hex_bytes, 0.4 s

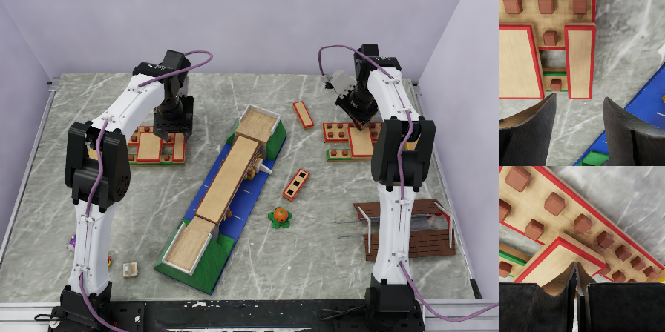R 334 920 704, -1 98 21, 72 -14 68, 0. L -165 892 637, 2 97 26, 100 -2 1, 46. Camera 974, 3 85 52, 100 -3 0

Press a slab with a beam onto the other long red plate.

7B779C91A8737B3803FFF800800800800800800786
